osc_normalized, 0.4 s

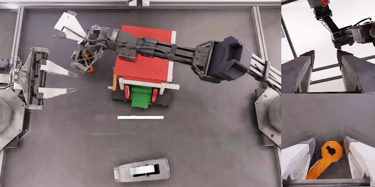R 219 190 31, 20 49 -85, 92 -40 -2, 38. L 55 175 196, -2 -97 -25, 96 -8 26, 28. Camera -161 14 798, 30 -2 -96, -1 -100 1

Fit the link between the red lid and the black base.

[-0.002, 0.002, -0.002, 0.004, 0.006, 0.000, 0.60, 0.002, -0.001, 0.001, 0.000, 0.000, 0.000, 0.04]
